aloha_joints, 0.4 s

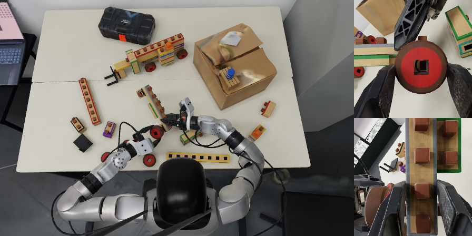R joints -57 -40 48 8 95 32 14, 324 53 116, 26 93 -26, 63 -36 -68, 31. L joints -5 79 -22 -36 -29 1 -7, 263 90 123, 61 -72 -33, -77 -42 -49, 51. Camera 14 3 1034, 32 0 -95, -2 -100 -1
[-0.081, 1.384, -0.377, -0.633, -0.514, 0.020, -0.116, 0.62, -0.999, -0.696, 0.843, 0.133, 1.658, 0.557, 0.247, 0.38]

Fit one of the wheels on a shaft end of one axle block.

[-0.082, 1.370, -0.391, -0.635, -0.491, 0.016, -0.110, 0.13, -0.997, -0.692, 0.831, 0.133, 1.651, 0.565, 0.246, 0.00]
